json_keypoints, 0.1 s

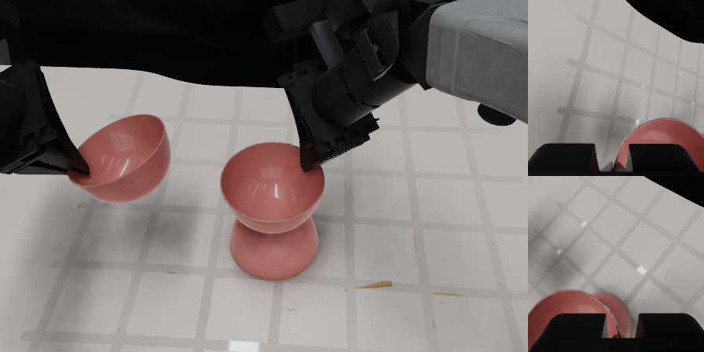R 430 -11 116, 37 44 -82, 57 -81 -17, 3. L 419 252 134, 46 -36 -81, 10 -89 45, 3. Camera 53 40 544, 65 1 -76, -2 -100 -3
{"right": {"points": [385.7, -62.8, 214.5, 424.0, -1.4, 118.2, 436.9, -19.6, 114.3]}, "left": {"points": [364.2, 294.7, 231.7, 420.0, 241.7, 139.0, 417.8, 261.9, 128.9]}}

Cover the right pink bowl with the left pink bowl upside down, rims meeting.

{"right": {"points": [385.7, -62.8, 214.5, 424.6, -2.2, 118.0, 436.0, -18.3, 114.6]}, "left": {"points": [359.4, 307.1, 266.2, 420.6, 246.7, 182.0, 418.6, 263.3, 171.0]}}
